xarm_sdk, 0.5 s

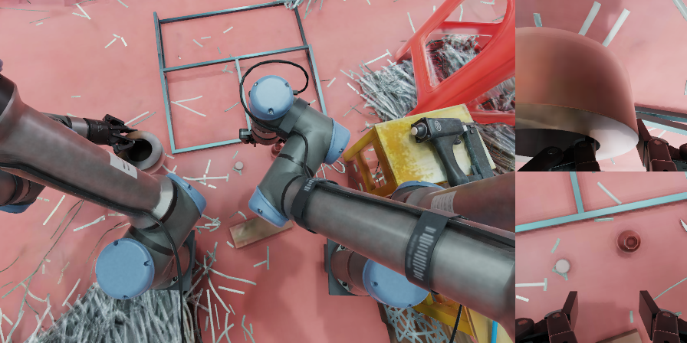R 332 -7 237, 9 1 -100, 3 -100 0, 56. L 387 435 113, 24 -47 -85, 89 46 -1, 36. Camera 77 5 945, 23 1 -97, 3 -100 0
right.set_servo_cartesian([331.6, -7.3, 236.7, -179.8, -5.1, 1.8])
right.set_gripper_position(540)
left.set_servo_cartesian([386.6, 435.4, 112.7, -179.1, 32.0, 118.0])
left.set_gripper_position(348)

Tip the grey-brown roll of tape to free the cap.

right.set_servo_cartesian([319.0, 71.5, 132.7, -179.8, -0.3, 2.0])
right.set_gripper_position(491)
left.set_servo_cartesian([392.4, 506.6, 66.6, -179.7, 42.4, 112.1])
left.set_gripper_position(3)
